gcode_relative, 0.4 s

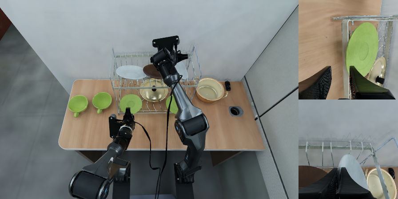R 458 -77 313, 69 -27 -68, -9 -96 28, 6. L 249 123 79, 75 -3 -66, 66 1 75, 28. Camera -141 29 936, 51 -1 -86, 1 -100 1

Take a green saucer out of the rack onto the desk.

T1 G91 G1 X0.1 Y0.7 Z0.0 A0.0 B0.0 C0.0 S0.0
T2 G91 G1 X-0.2 Y0.1 Z0.0 A0.3 B-0.4 C0.0 S27.1
